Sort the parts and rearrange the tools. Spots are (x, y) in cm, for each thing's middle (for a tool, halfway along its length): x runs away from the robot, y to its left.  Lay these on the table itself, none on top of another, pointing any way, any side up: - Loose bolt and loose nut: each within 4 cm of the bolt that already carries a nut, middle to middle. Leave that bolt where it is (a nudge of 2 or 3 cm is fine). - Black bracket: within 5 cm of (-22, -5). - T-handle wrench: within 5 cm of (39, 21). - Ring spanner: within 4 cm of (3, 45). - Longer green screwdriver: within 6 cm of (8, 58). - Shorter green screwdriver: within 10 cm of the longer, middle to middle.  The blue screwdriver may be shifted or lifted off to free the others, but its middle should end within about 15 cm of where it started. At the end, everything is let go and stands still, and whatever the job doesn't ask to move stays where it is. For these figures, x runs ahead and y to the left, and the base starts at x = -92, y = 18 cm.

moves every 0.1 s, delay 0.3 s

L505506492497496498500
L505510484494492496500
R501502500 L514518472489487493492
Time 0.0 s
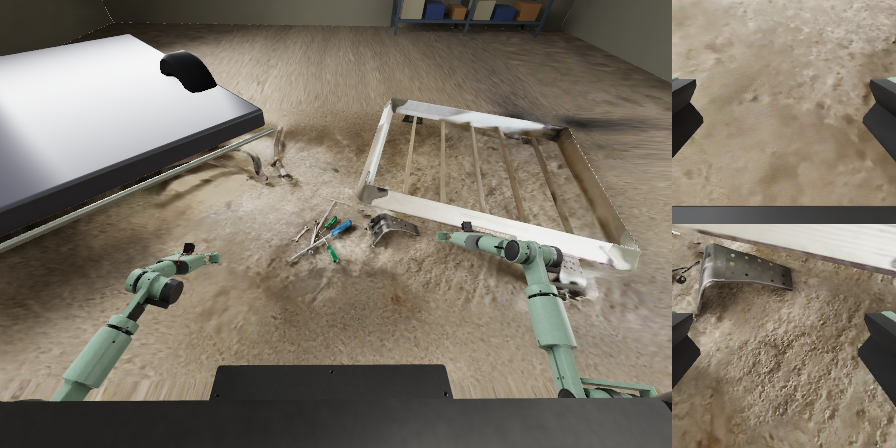C547 R604685409497569573600505500077e611640271 L386698394499569573600502500077e385641255 E500548

L519524464485483491492e522502501
L523528458483481490488e518500504
L522529456482480490494
L525530455481480489492
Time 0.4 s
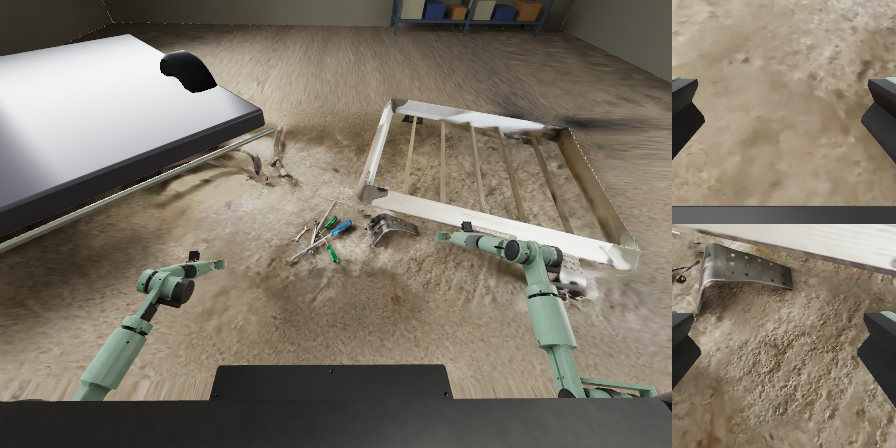C547 R604685409497569573600505500077e611640271 L392705384495578562599494515073e394642255 E500548

L526529456481480489494e514499510
L526529456482479489491e504499510
L523530455482479490495
L523530455482480489491
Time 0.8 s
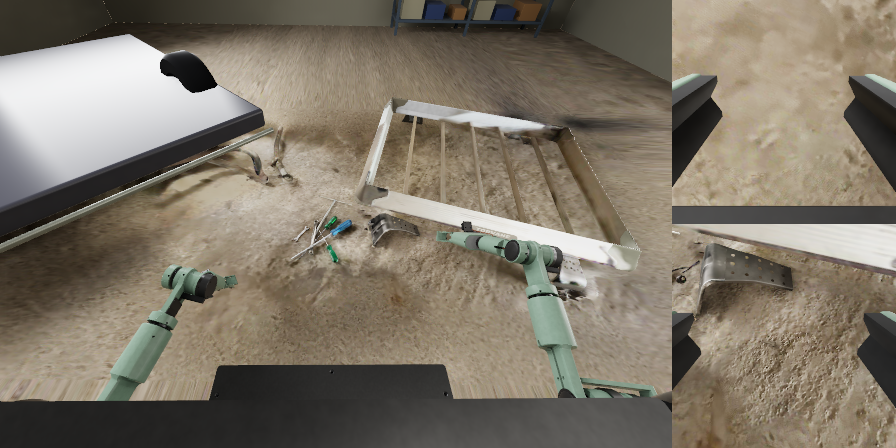C547 R604685409497569573600505500077e611640271 L404718365495593536587486547060e404642258 E500548

L525530456482480489494e501499509
L522527461483481490492e492500509
L517524465485484491500
L511517476490488494495
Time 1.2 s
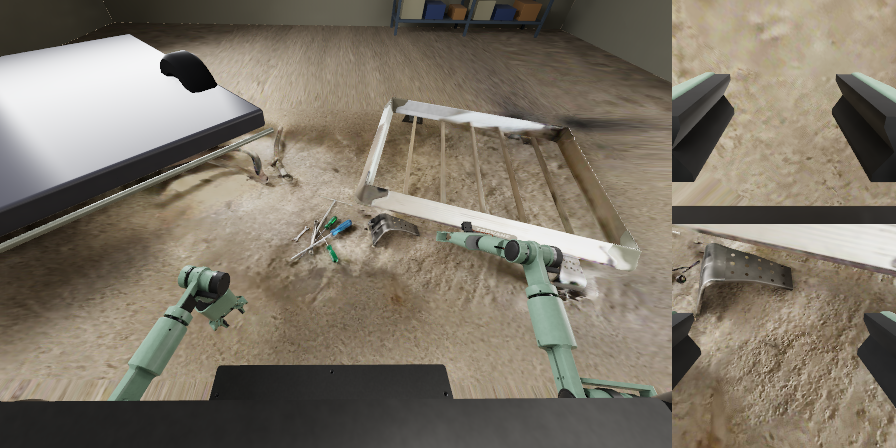C547 R604685409497569573600505500077e611640271 L417731346505599509565490575050e409641261 E500548

L506511485494492496500
L500505494497496499500e486501501
L496501500e485501501
L493501501
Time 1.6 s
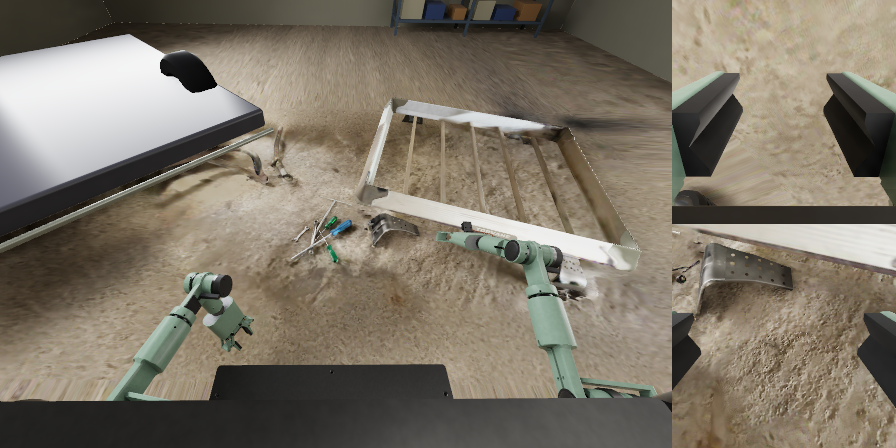C547 R604686409497569573600505500077e611640271 L425739333517598492548499588043e408641264 E500548

L494501500
L494500501
L494500501
L496501501
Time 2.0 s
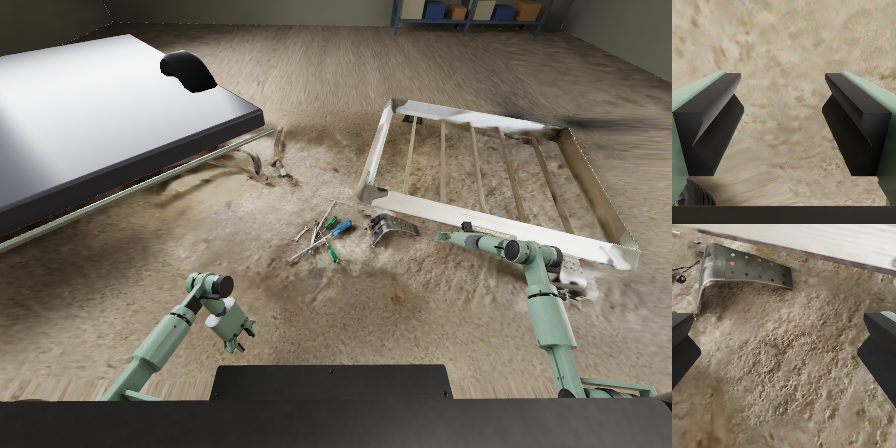C547 R604686409497569573600505500077e611640271 L427740332518598490546501589042e405641265 E500548

L498501500
hold
hold
B505502495
B509505489
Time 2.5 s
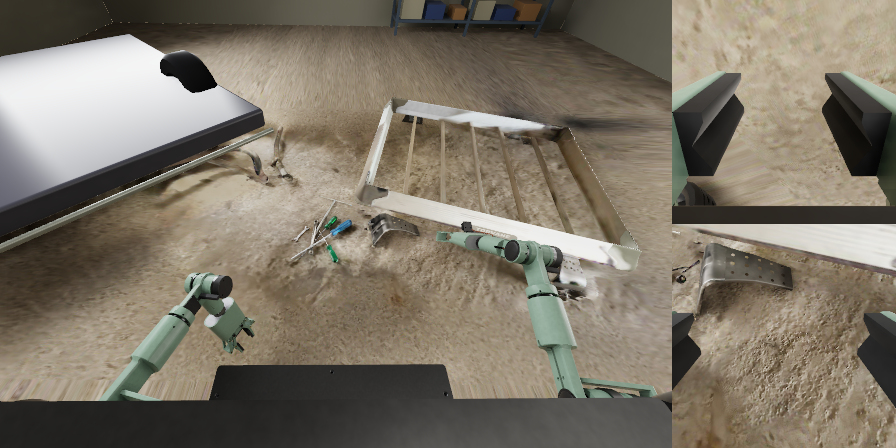C547 R604686409497569573600505500077e611640271 L426740332518598490545501589042e405641265 E500548

B513507484
B516509482
B517510480
B517510479
B517510479
B517510479
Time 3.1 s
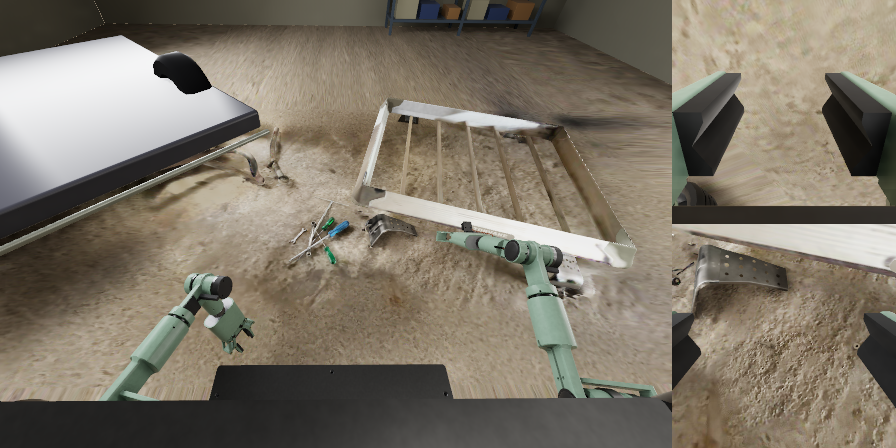C548 R603689408498569573600505499077e609643270 L425744331518598490546501589042e403645264 E500548

B518510479
B518511479
B518511479
B517511479
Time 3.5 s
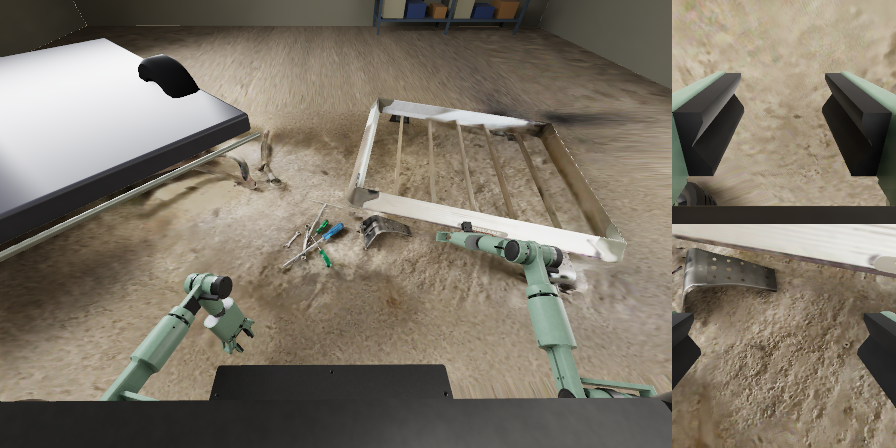C548 R605691406497569573600505500077e612645268 L427745328518598490545501589042e406646262 E500548

B517510478
B517510479
B517510478
B517510478
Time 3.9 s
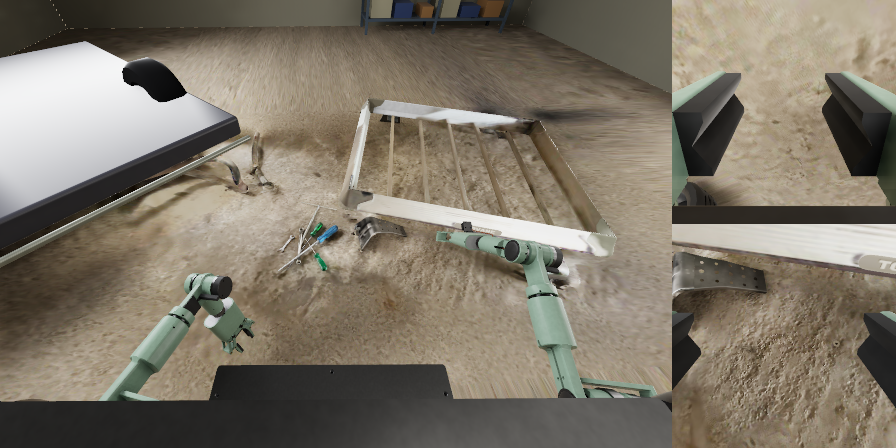C547 R605685407498569573600505499077e611639269 L426739331517598490546501589042e405641265 E500548

B517510479
B517510479
B518511479
B518511479
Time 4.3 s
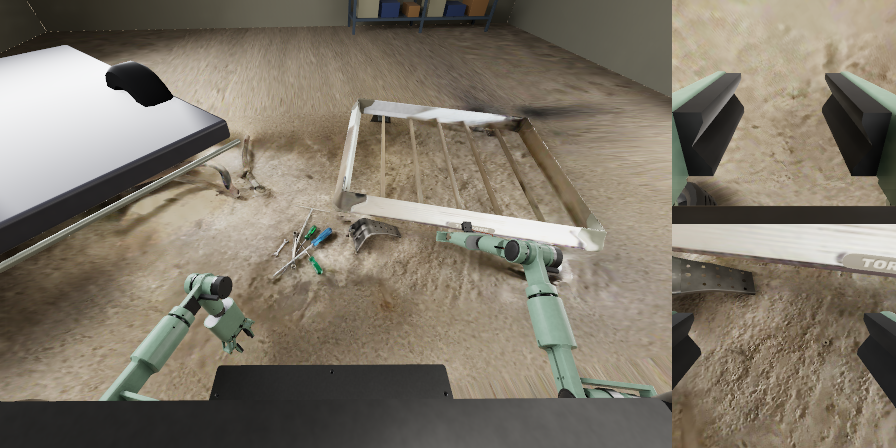C547 R602688409498569573600505499077e607642271 L423742333517598490546501589042e401644266 E500548

B518511479
B517511479
B517510479
B517510478
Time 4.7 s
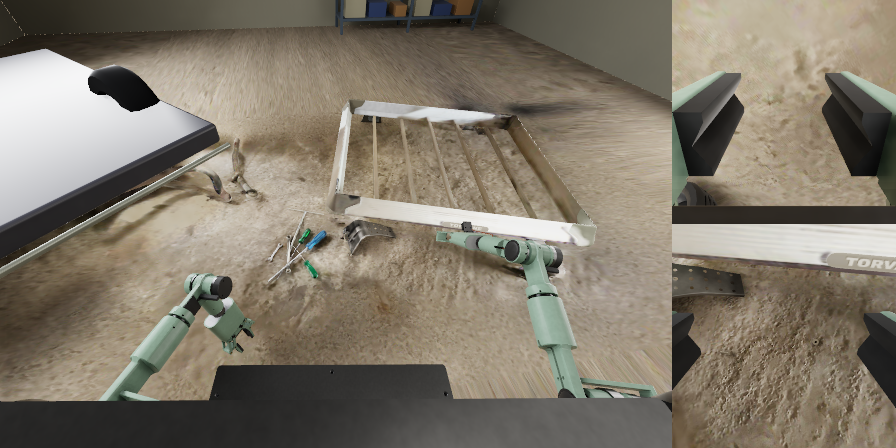C547 R606686409498569573600505499077e612641271 L427741333517598490546501589042e406642266 E500548

B517510478
B517510478
B517510479
B517511479
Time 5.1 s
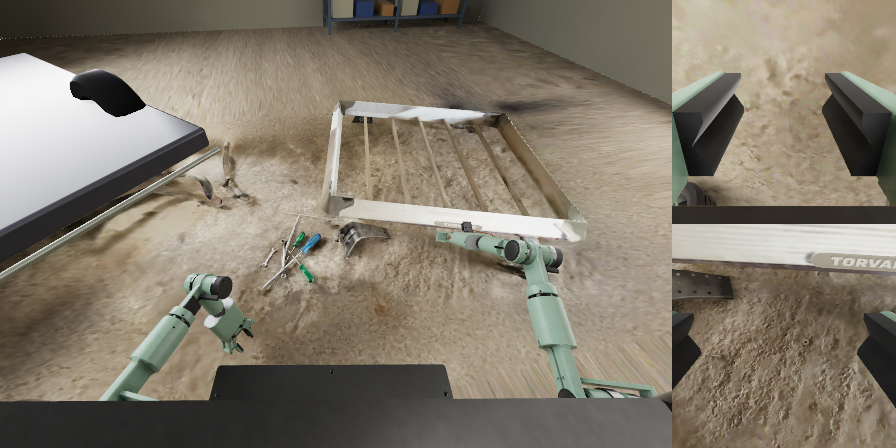C548 R607687408498569573600505499077e613641270 L429742331517598490546501589042e407643265 E500548

B517511479
B517511479
B517511479
B517510478
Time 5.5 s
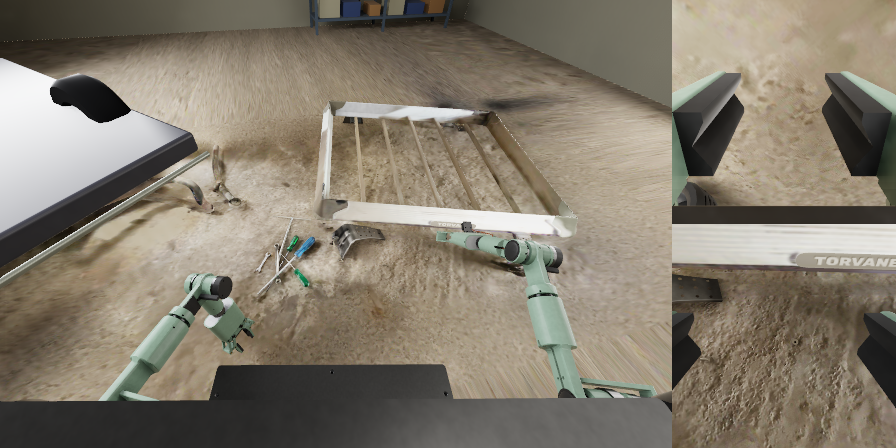C548 R603686408498569573600505498077e608641270 L424741333517598490547501588042e402642266 E500548

B517510478
B517510479
B517510479
B517511479
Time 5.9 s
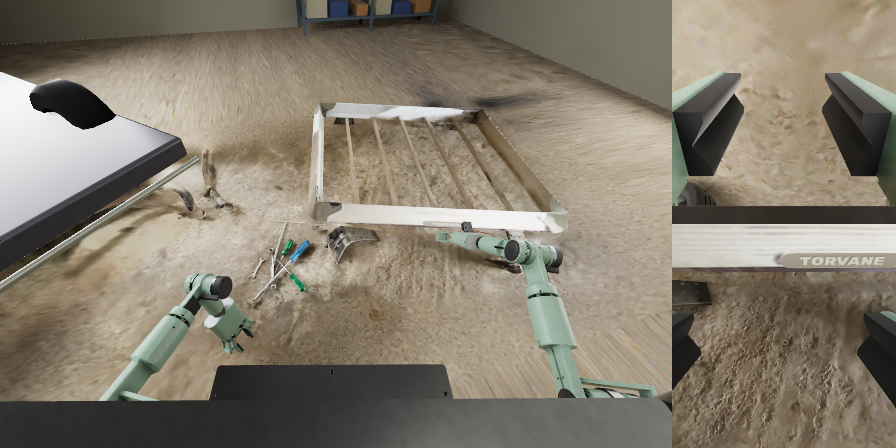C548 R606688406498569573600505498077e611643268 L427743331517598490547501588042e405644264 E500548

B517511479
B517511479
B517511478
B517510478
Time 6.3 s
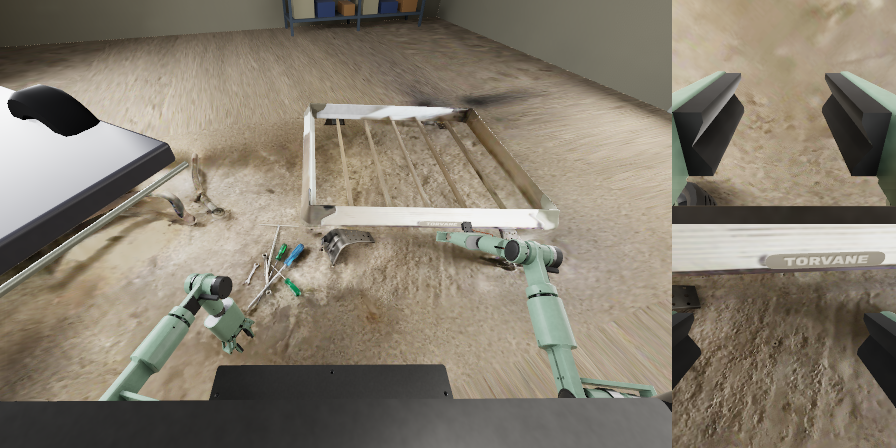C548 R603691411497569573600505500077e609645273 L425745333518598490546501589042e403647266 E500548

B517510478
B517510479
B517511479
B517511479
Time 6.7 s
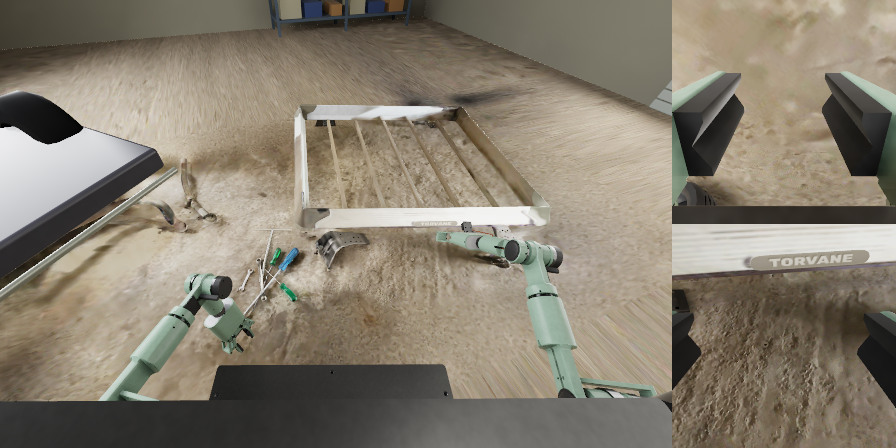C548 R605687406498569573600505498077e609641268 L426741331517598490547501588042e404643264 E500548

B517511479
B517511479
B517510479
B517510479
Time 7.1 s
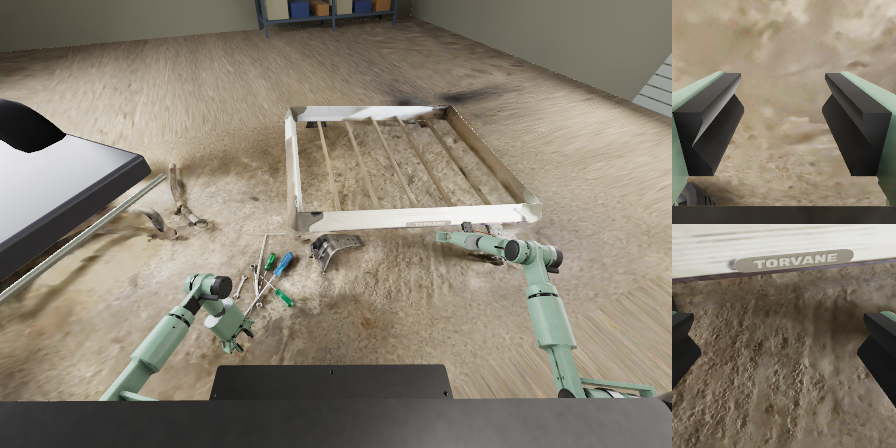C548 R607686407497569573600505500077e614640269 L429741329518598490545501589042e408642262 E500548

B517510478
B517511478
B517511478
B517511479
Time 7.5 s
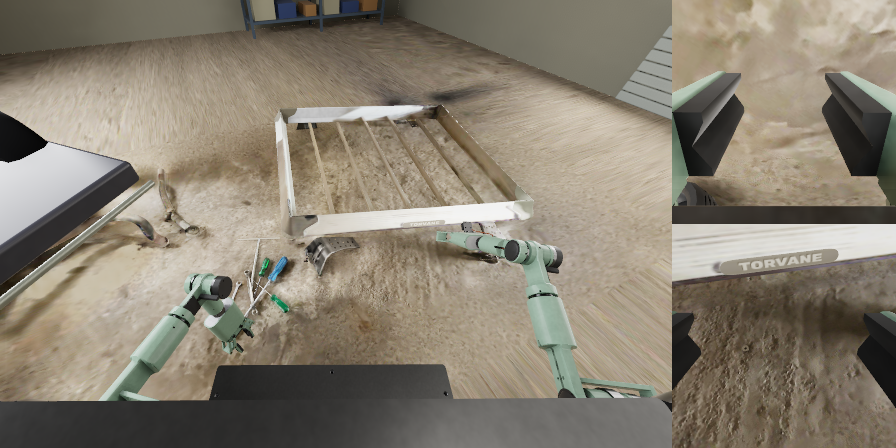C548 R603684406498569573600505498077e608638268 L424738331517598490547501588042e402640265 E500548

B517511479
B517511479
B517510479
B517510479
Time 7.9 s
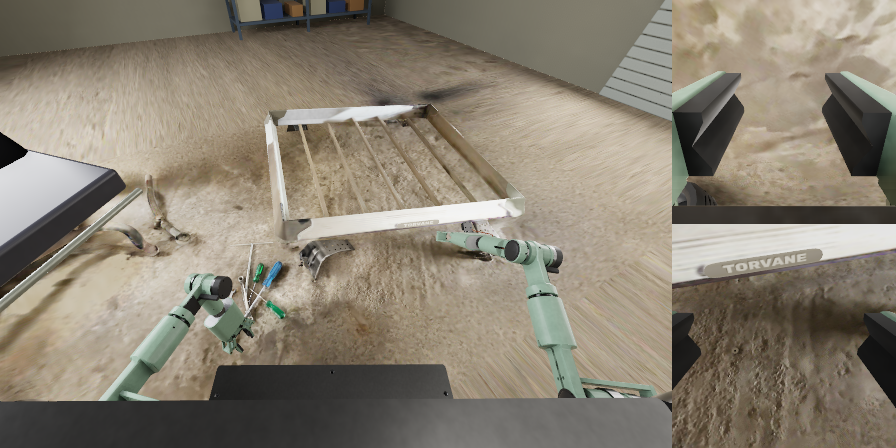C547 R603687411497569573600505499077e608641273 L424741334518598490546501589042e403643267 E500548

B517510479
B517510479
B517511478
B517511478
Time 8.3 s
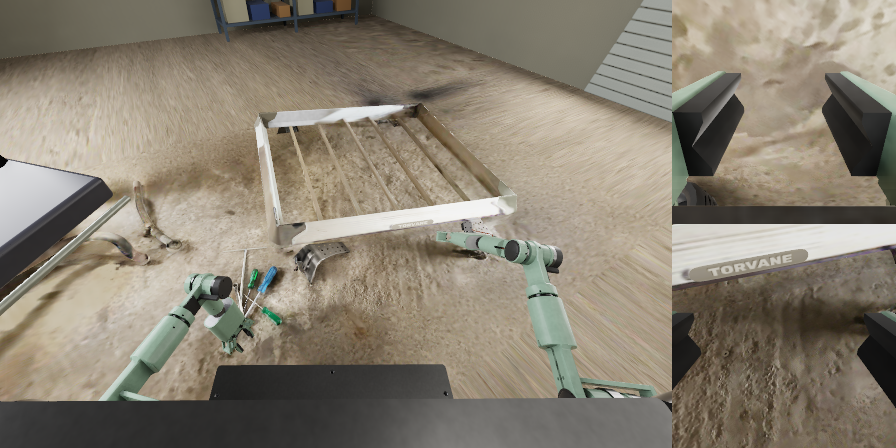C548 R606689406498569573600505499077e611643268 L427743330517598490546501589042e405645264 E500548

B517510478
B517510479
B517510479
B517510479
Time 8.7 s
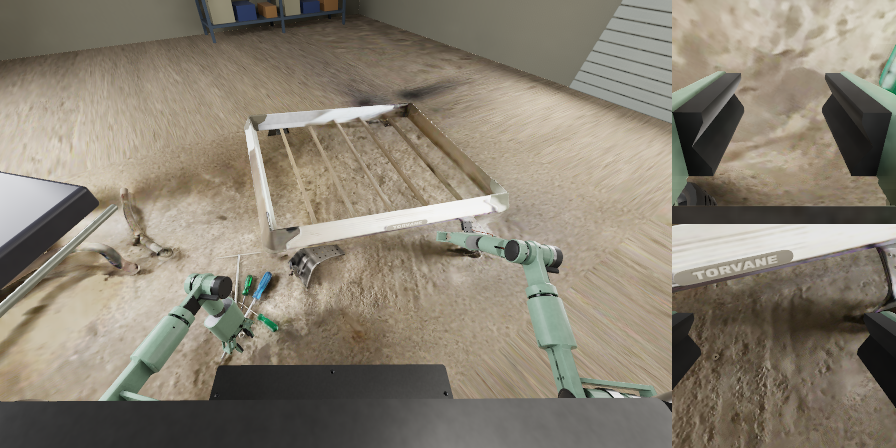C548 R603689405498569573600505498077e608643267 L424744329517598490547501589042e402645262 E500548

B517510479
B517510479
B517509479
B518509479
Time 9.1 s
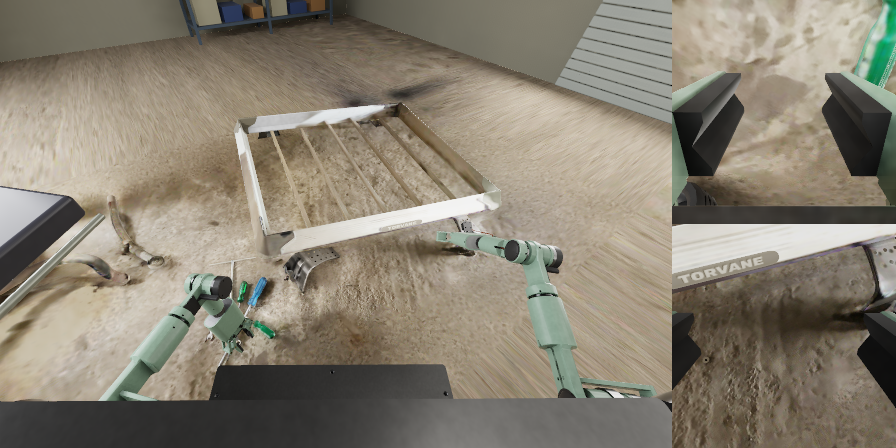C548 R604689403497569573600505499077e610644265 L426744326518598490546501589042e405645259 E500548

B518509478
B518509478
B518509478
B518509479
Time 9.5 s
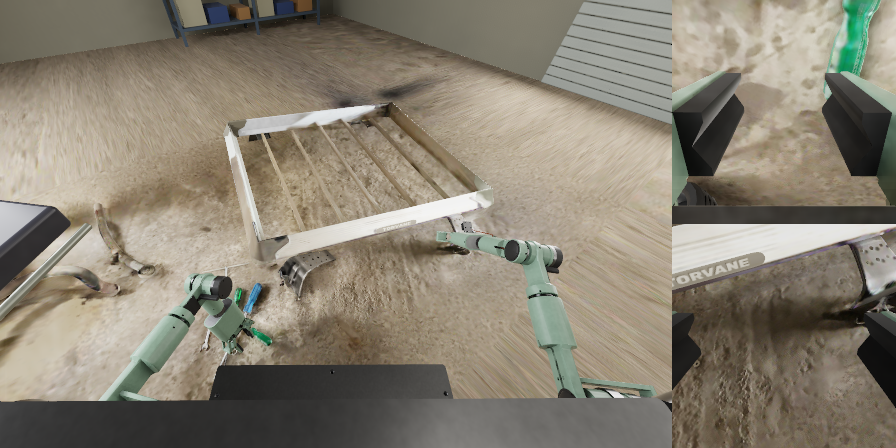C548 R604688405498569573600505499077e609642267 L425742329517598490546501589042e404644263 E500548

B518509479
B518509479
B518509479
B513507484
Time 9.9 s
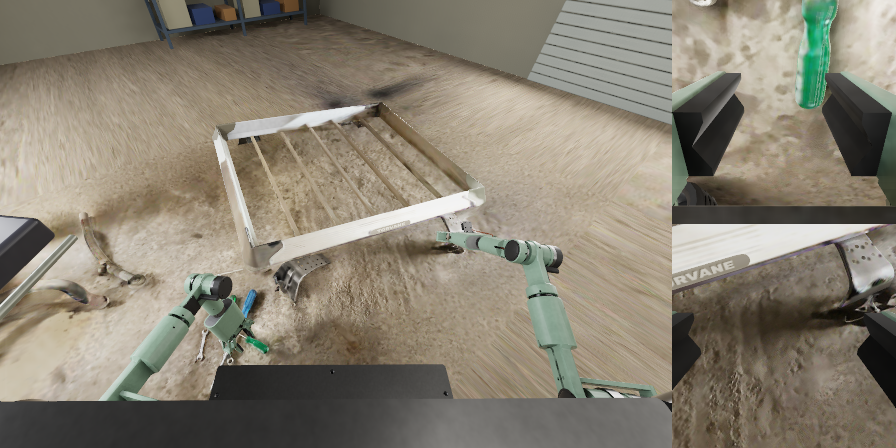C547 R600684411498569573600505498077e604638273 L420738336517598490547501588042e398640270 E500548

B509505490
B505502494
hold
hold
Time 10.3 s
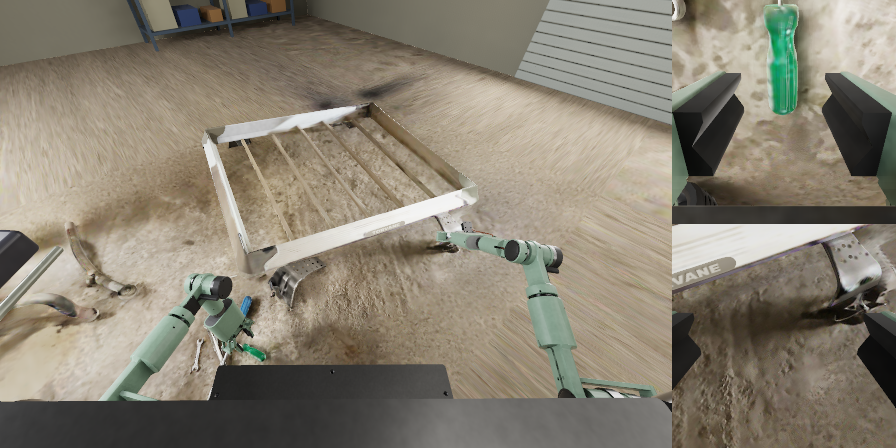C548 R598689405498569573600505498077e603644267 L419744330517598490547501588042e397645264 E500548

hold
hold
L505511496500499499500
L509522491500498499500
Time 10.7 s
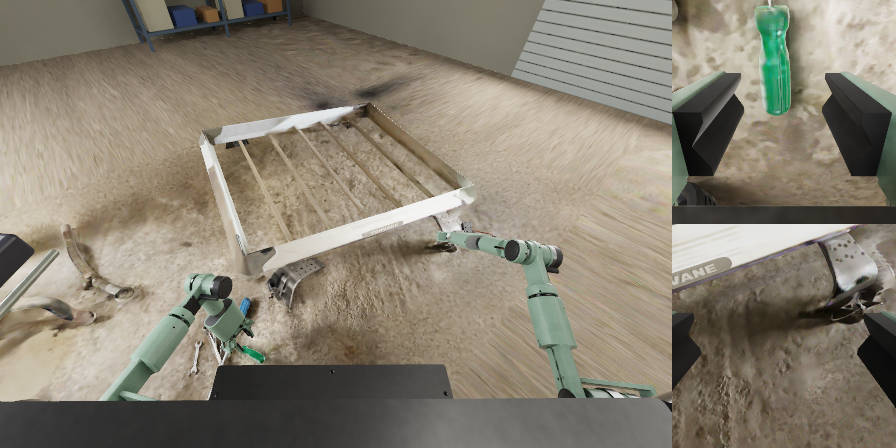C548 R598689405498569573600505498077e603644267 L419744330517598490547501588042e397645263 E500548

L512532488500497500500
L513539488501497500500e494500500
L508532492e488500505
L500524496
L500515500500500500493
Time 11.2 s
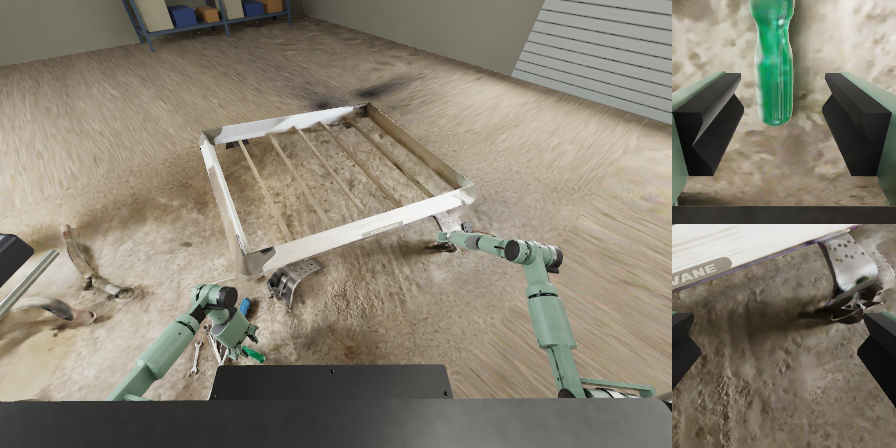C548 R598689405498569573600505498077e603644267 L423754327518598492544499590042e398645263 E500548

L501509502500500500493
L500504501500500500479e493499505
L500500501500500500484e492500503
L499500500500500500490
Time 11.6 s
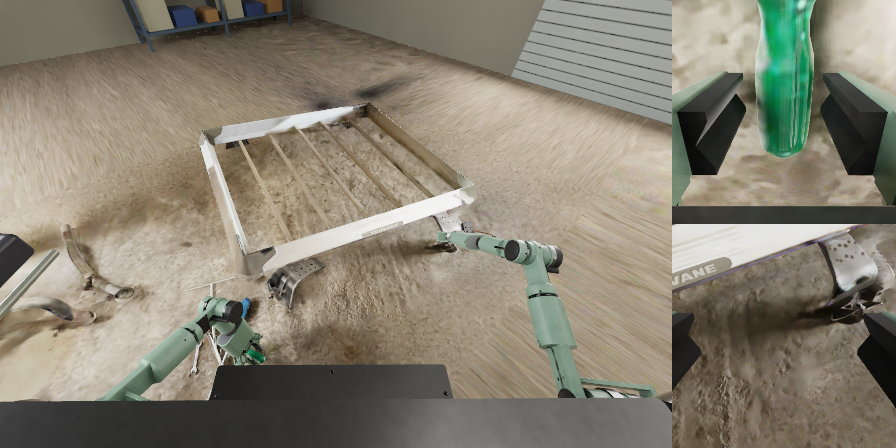C548 R598689405498569573600505498077e603644267 L424764325518598492543500590038e395645265 E500548

L500500500500500500491
L500500500500500500491
L500500500500500500491
hold
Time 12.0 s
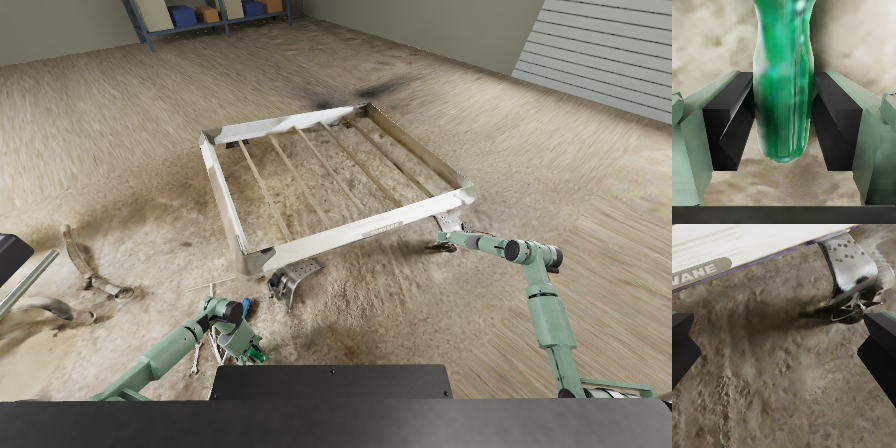C548 R598689405498569573600505498077e603644267 L424764325519598491543500590029e394645266 E500548

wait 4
L506500497
L512500494
L526500488
L537499483
L542499480e510500490
L543500479e507499493
